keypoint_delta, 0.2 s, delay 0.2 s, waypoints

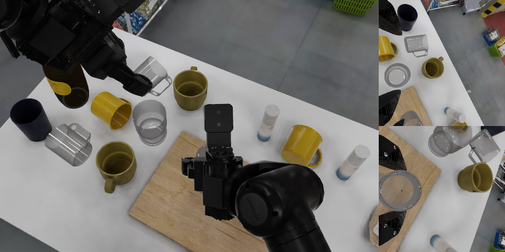R 45 764 363, -2 82 58, 100 0 3, 66. L -100 581 476, 34 83 44, 58 18 -79, 92. Camera 837, 0 86 51, 100 0 0

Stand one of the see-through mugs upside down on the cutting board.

R499498498486501500516501500 L500500500501500499502501500
